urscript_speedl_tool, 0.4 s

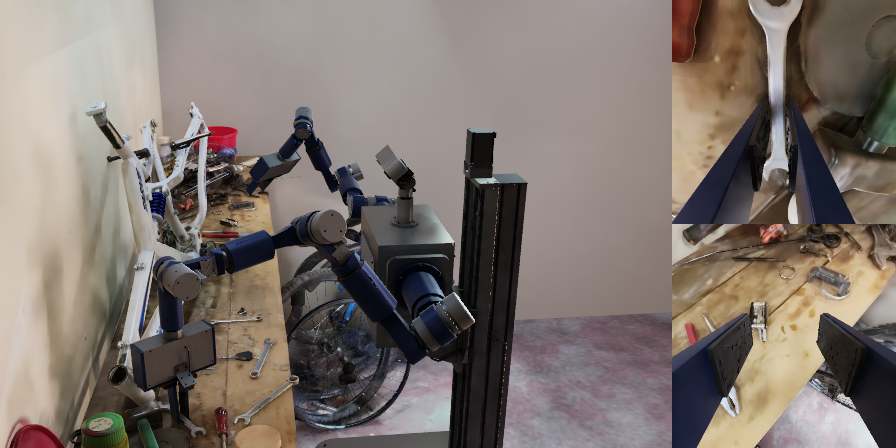R -264 718 2318, -54 72 43, 63 0 78, 50. L -306 838 1218, 0 100 0, -77 0 -64, 11. Base. Head 0 42. Camera 855, 0 34 94, 100 0 0

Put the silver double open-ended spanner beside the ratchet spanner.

speedl(in_tool([0.000, 0.000, 0.000, 0.00, 0.00, 0.00]), a=5) # right
rq_move(107) # right
speedl(in_tool([0.020, -0.030, -0.030, 0.01, -0.01, -0.02]), a=5) # left
rq_move(255) # left
set_base([0.000, 0.000, 0.000])
set_head([0.00, 0.00])
